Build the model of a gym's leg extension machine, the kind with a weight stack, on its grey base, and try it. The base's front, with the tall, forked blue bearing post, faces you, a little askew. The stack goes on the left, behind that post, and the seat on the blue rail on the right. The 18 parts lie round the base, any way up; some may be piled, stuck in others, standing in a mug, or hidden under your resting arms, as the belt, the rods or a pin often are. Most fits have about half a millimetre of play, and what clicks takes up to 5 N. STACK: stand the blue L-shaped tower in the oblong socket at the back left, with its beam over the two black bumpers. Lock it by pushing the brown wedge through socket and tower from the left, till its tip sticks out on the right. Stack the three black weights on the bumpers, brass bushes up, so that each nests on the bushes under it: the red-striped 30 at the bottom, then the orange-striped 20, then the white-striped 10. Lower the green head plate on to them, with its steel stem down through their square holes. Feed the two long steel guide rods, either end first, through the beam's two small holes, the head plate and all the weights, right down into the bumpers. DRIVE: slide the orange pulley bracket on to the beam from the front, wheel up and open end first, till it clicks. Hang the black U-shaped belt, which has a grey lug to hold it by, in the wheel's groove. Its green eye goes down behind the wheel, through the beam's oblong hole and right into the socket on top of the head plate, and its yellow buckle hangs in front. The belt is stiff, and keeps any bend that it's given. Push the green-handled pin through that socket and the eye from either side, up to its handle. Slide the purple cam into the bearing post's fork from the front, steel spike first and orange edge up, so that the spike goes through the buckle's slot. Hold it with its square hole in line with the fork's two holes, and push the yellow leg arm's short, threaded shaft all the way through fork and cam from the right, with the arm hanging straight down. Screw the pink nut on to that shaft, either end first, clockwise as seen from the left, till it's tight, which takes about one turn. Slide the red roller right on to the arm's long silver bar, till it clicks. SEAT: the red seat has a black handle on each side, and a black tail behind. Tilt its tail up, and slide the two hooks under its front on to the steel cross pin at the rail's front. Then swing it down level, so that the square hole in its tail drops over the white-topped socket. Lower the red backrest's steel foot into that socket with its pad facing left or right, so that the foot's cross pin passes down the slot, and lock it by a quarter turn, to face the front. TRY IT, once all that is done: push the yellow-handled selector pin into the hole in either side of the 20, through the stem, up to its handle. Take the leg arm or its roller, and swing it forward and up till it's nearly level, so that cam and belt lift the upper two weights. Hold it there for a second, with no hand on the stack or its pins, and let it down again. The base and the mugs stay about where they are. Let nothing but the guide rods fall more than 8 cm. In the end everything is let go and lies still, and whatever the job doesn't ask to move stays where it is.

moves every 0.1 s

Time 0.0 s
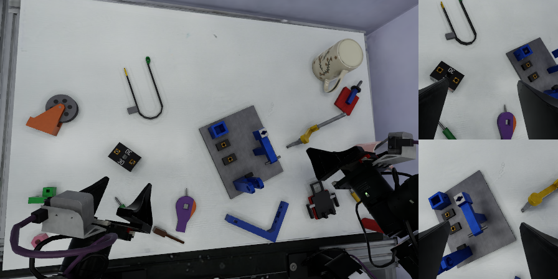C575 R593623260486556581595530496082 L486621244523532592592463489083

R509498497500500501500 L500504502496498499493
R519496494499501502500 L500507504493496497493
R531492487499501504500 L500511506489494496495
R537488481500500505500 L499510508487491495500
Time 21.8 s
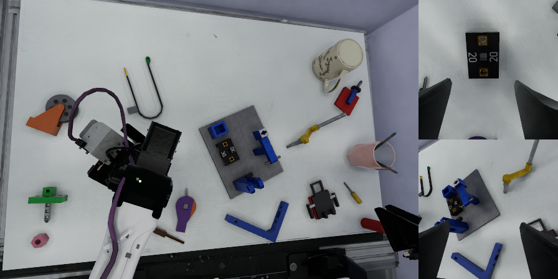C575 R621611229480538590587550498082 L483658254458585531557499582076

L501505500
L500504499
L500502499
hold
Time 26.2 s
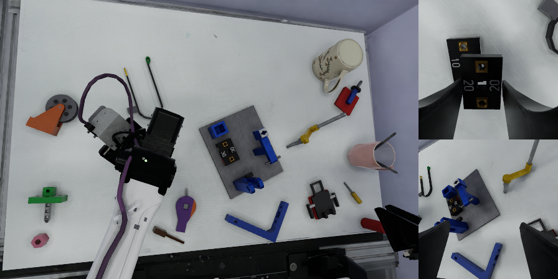C575 R621611229480538590587550498082 L486661261460586530561501579046

L543478517502509500490
L544477517502509500490
L548476517504509500490
L550476516504509499490
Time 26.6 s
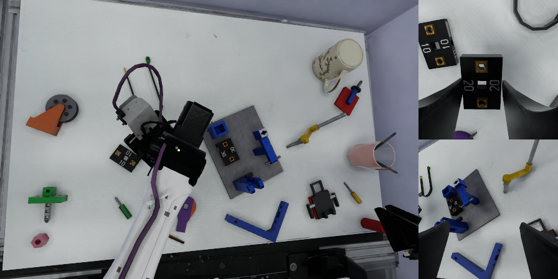C575 R621611229480538590587550498082 L499660265462587533569503572046

L548477513504509499490
L549478510504509499490
L549479507504508499490
L549479506504508499490
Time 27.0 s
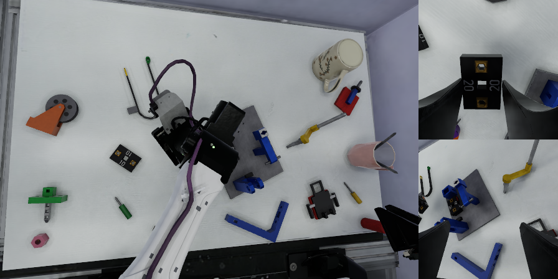C575 R621611229480538590587550498082 L513658267466587537577503564046

L551480503504508499490
L550481501504508499490
L549482499504508499490
L549482496504509499490
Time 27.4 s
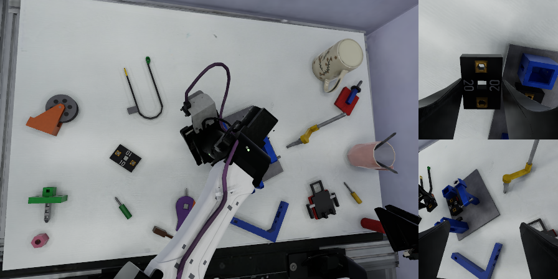C575 R621611229480538590587550498082 L526658267470587540582503557046

L549483494504509499490
L546482493504508498490
L543484492504507498490
L537484493504505498490
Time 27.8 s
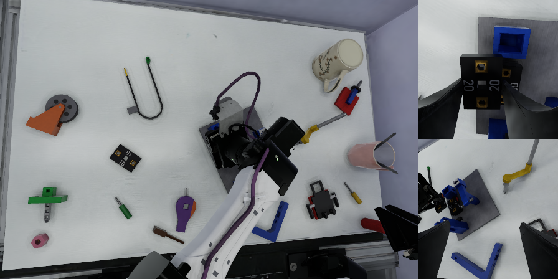C575 R621611229480538590587550498082 L541658265474587543588503547046

L531485494504504498490
L521484497504502498490
L515488498504501498490
L512490500504500498490
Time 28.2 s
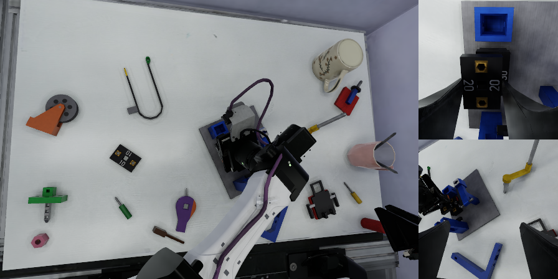C575 R621611229480538590587550498082 L546660263476587543590503544046

L512492501504500497490
L511494502504500497490
L511495502505500497490
L511497502505500497490
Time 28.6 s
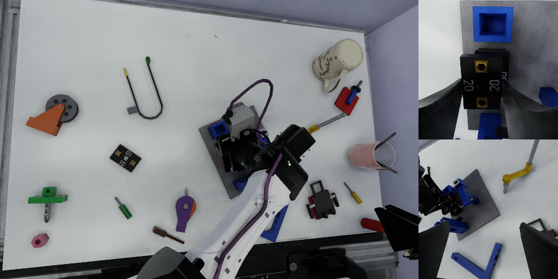C575 R621611229480538590587550498082 L546661263475587543590504544046

L510499502504500497490
L510498502504500497490
L510495503505500497490
L509494503504500497490
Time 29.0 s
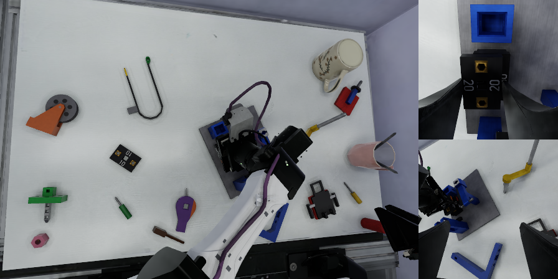C575 R621611229480538590587550498082 L547663263476587543590503544046

L509492502504500498490
L509491502504500498490
L509491502504500498490
L509490502504500497490
L508490502504500497490
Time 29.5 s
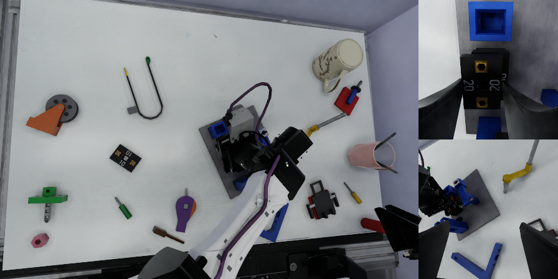C575 R621611229480538590587550498082 L547664262476587543590503543046

L507490503504500498490
L504490505504499498490
L502490505503499499490
L501491505503499499490
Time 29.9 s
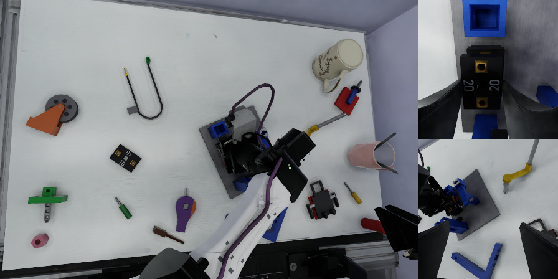C575 R621611229480538590587550498082 L549663262477586545590501544046

L500492505
L498496502
L498497501
L498498500
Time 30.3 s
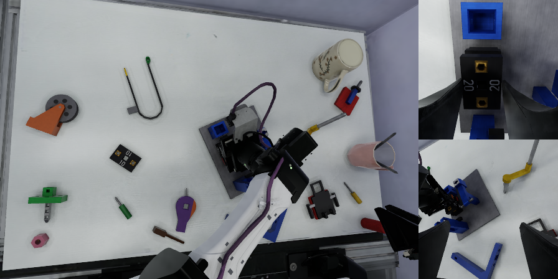C575 R621611229480538590587550498082 L549662263477586546590500544046

L499498500
L499498499
L499498499
L499498499
L499498499
L499498499
L499498499
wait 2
L500501500
L500504500
L499506501
L499508501
L500509501
L501510500
L500511500
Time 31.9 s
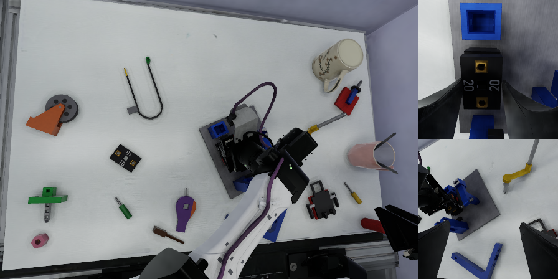C575 R621611229480538590587550498082 L549662263477586547590500544046

L500512500
L499512499
L500511499
L499511499
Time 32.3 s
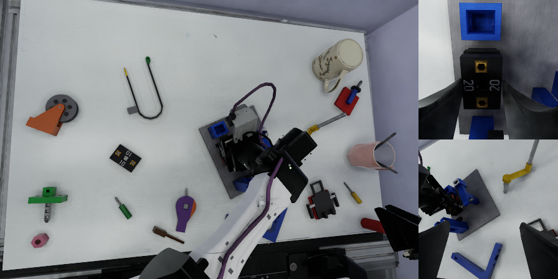C575 R621611229480538590587550498082 L549662263478586547590500544046

L499510500
L499510500
L499508499
L500505500
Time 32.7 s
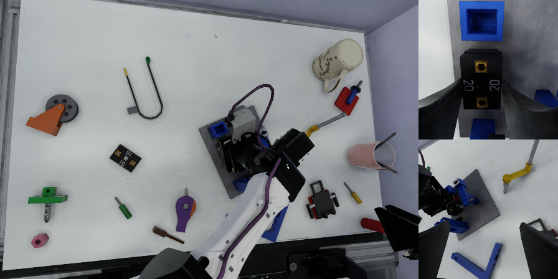C575 R621611229480538590587550498082 L549664263477586546590500544046

L501502500
hold
hold
hold
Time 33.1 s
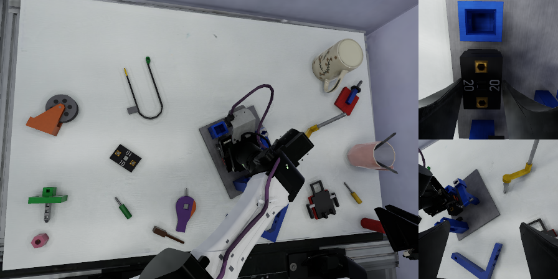C575 R621611229480538590587550498082 L549665263477586547590500544046

L500500499500500500520
L501499499500500500520
L501499499500500500519
hold
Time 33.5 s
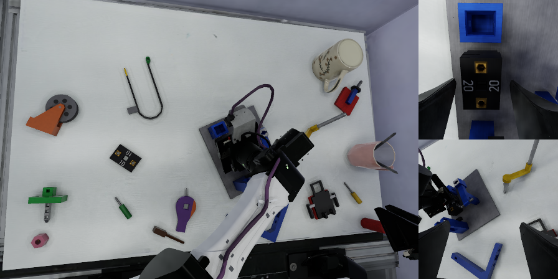C575 R621611229480538590587550498082 L549665264477585547590500544065

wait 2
L501494496
L503489493
L504482490
L505477487
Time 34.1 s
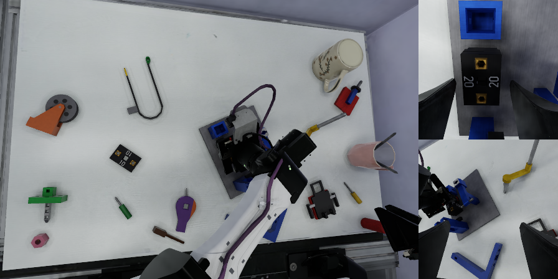C575 R621611229480538590587550498082 L550662263477585547590500544065

L505476486
L502477486
L500484490
L497492493
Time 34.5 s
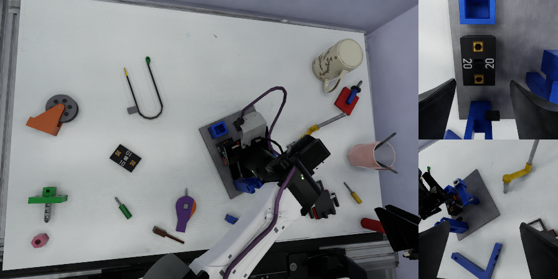C575 R621611229480538590587550498082 L552656260479585548590498543065

L496497495
L497498496
L498498497
L499498497
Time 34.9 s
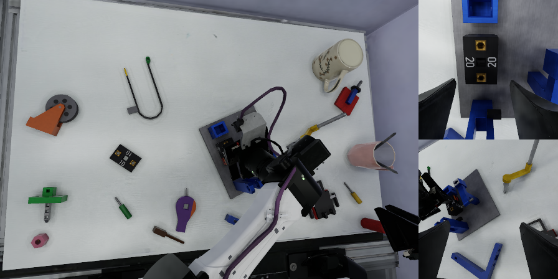C575 R621611229480538590587550498082 L552656259478585547590499544065

L499498498
hold
hold
hold
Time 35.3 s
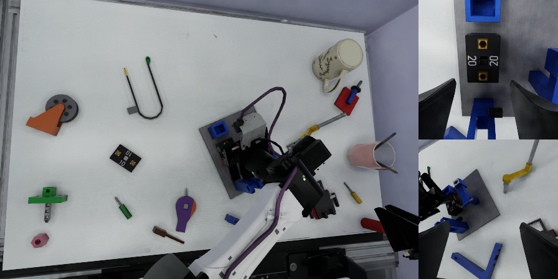C575 R621611229480538590587550498082 L551656259477586547590500544065

hold
hold
L490500505500498500511
L479499509500495500511
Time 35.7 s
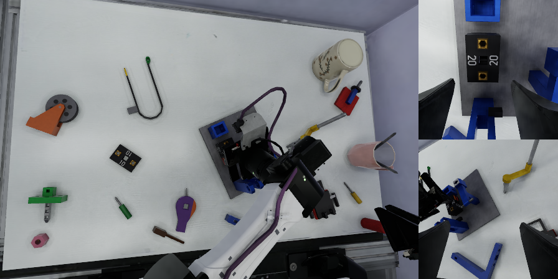C575 R621611229480538590587550498082 L551655259478585547590499544072

L466500513500492500508
L453502514500490500500
L449505517500489500500
L450508516500489500500
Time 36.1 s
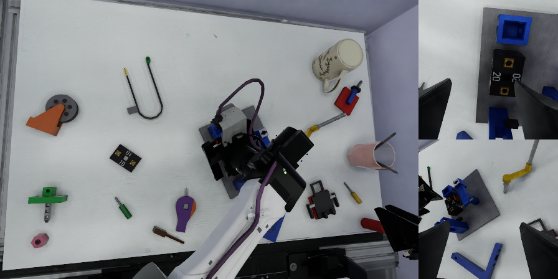C575 R621611229480538590587550498082 L539653261473586544585500552076

L453509514500490500500
L453512511500491500500
L452513507500490500500
L451512506500490500500
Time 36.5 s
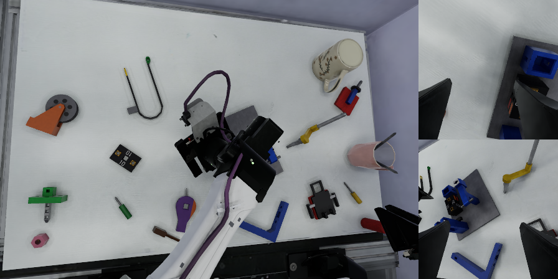C575 R621611229480538590587550498082 L524654263468586541579500561076

L452511505500491500500
L452513502500491500500
L451515499500491500500
L451516496500491500500
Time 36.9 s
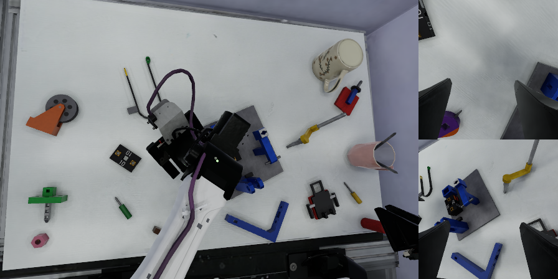C575 R621611229480538590587550498082 L510656263464586537572500570076

L452517494500491500500
L453517492500491500500
L456518491499492500500
L468516494499495500500
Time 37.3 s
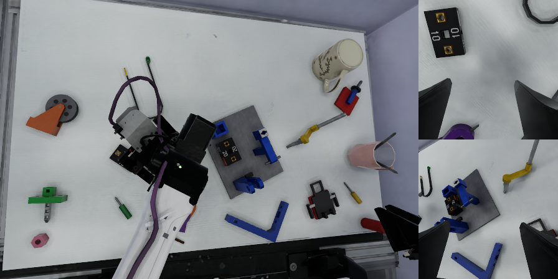C575 R621611229480538590587550498082 L496658259460585534564499577076

L474515494499496500500
L478516493499497500500
L477517491498497501500
L478516492498497501500
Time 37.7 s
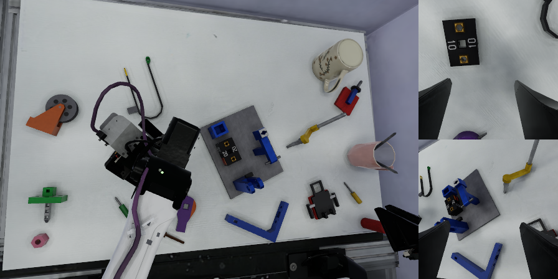C575 R621611229480538590587550498082 L490659257459585532560498580076

L482514494498497501500
L485514495
L486514494
L486514493498498501500
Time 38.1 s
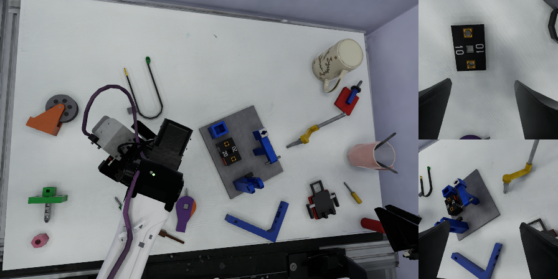C575 R621611229480538590587550498082 L487660256458585532558498581076

L485514493
L486514493498498500500
L487513494
L490513495
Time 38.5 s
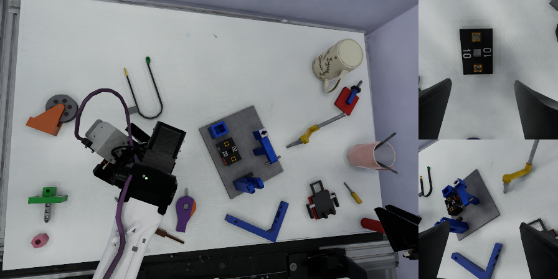C575 R621611229480538590587550498082 L485660255458585531556498583076

L493512497
L494513497497500501500
L494513496497500501500
L494513496497500501500
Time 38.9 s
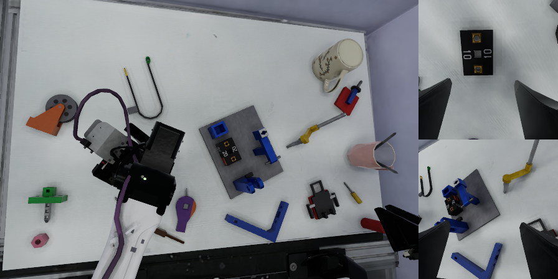C575 R621611229480538590587550498082 L484661255458585531556498583076

L495512496497500501500
L497508498
L499505500
L500505500
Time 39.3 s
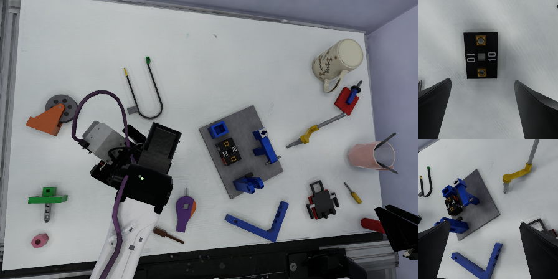C575 R621611229480538590587550498082 L483662254457585530556499583076

L500505499
L500504498
L500503498
hold
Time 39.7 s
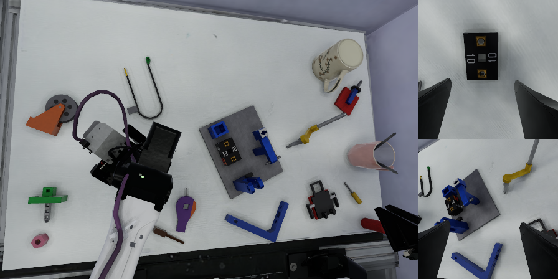C575 R621611229480538590587550498082 L483663254457585530556500583076

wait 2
L497507501
L494513502499498500500
L491518504
L492517506
L496512507
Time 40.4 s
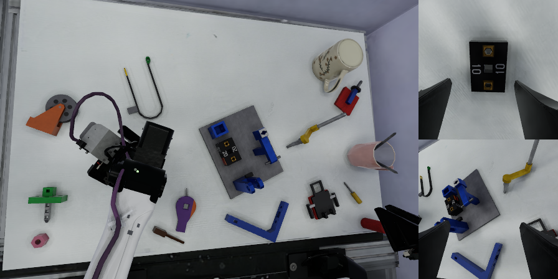C575 R621611229480538590587550498082 L480669254455586526554503584076

L498508509503500498500
L500507509503501498500
L499508507
L500507506
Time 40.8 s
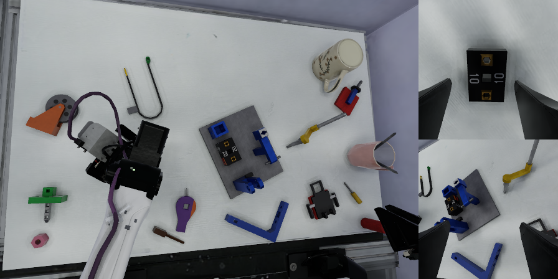C575 R621611229480538590587550498082 L478671255456585527554502584076

L500507506
L500506507
L500505505
L501503504
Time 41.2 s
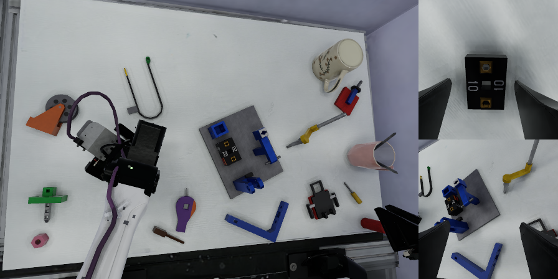C575 R621611229480538590587550498082 L477673256456585527554501584076

L503501503
L503500503
L503500503
L503500502
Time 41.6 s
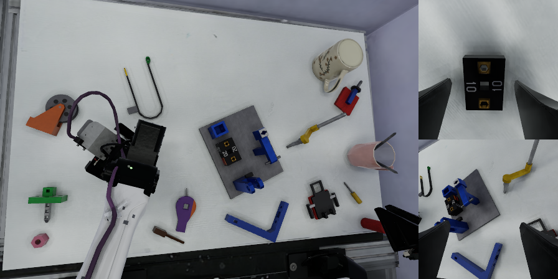C575 R621611229480538590587550498082 L478673257456585528555500584076

L502500501
hold
hold
hold
hold
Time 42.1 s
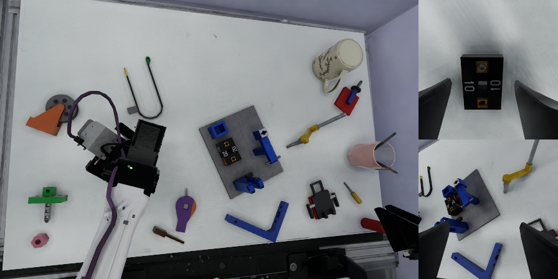C575 R621611229480538590587550498082 L478673257457586529555500584076

L500500500500500500460
L500500500500500500460
L500500500500500500460
L500500500500499501460
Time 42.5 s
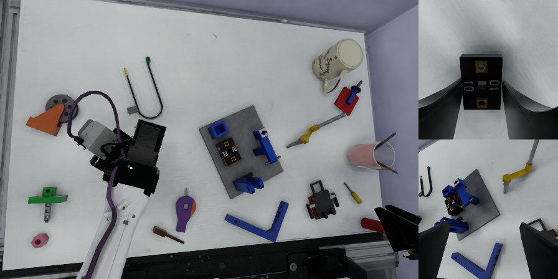C575 R621611229480538590587550498082 L478673257457586529555499584046

L500500500500499501460
L500500500500499501460
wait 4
L500491499
L499482499500500500490
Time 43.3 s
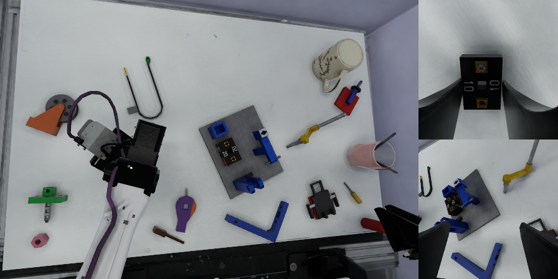C575 R621611229480538590587550498082 L478673257457586528554500584046

L503472502500501500490
L508462506500502500490
L522459516502506500490
L534460523504508499490
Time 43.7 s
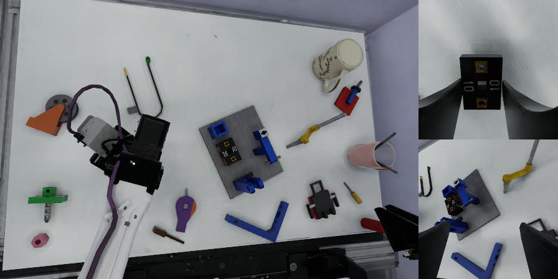C575 R621611229480538590587550498082 L480667258457586526556503583046

L537469522504509499490
L538475517502509500490
L537475516502509500490
L540473517503509499490
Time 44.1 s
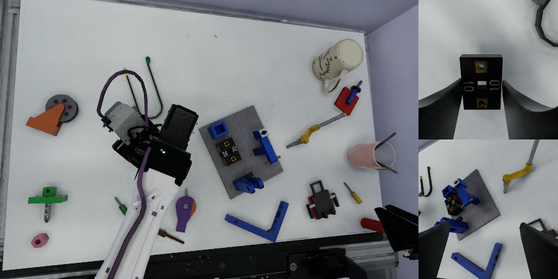C575 R621611229480538590587550498082 L492663263459586530564504577046

L544472517504510499490
L545472514504510499490
L544474512504510499490
L545475509503509499490
